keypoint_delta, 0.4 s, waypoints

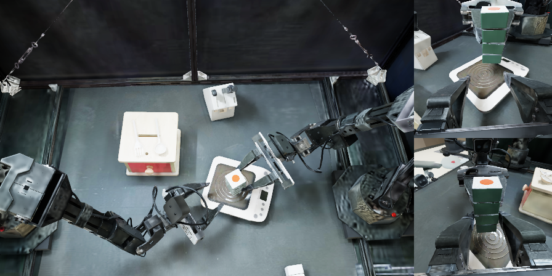R 85 851 307, -85 26 -46, -49 -8 87, 37. L 19 891 282, 82 14 55, 55 2 -83, 54. Camera 972, 0 89 45, 100 0 0

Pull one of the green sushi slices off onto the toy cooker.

R493513525488472515523481450 L507492504502495501494497507
